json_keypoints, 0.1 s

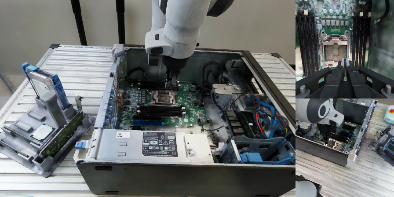R 285 101 79, -19 -6 -98, -92 -33 20, 1. Camera 753 162 459, -69 -19 -70, -32 95 5
{"arm": {"points": [308.3, 108.5, 196.1, 294.9, 104.6, 76.4, 275.1, 97.6, 80.8]}}

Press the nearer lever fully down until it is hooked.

{"arm": {"points": [314.3, 92.7, 243.5, 332.3, 99.3, 121.2, 274.3, 79.9, 127.0]}}
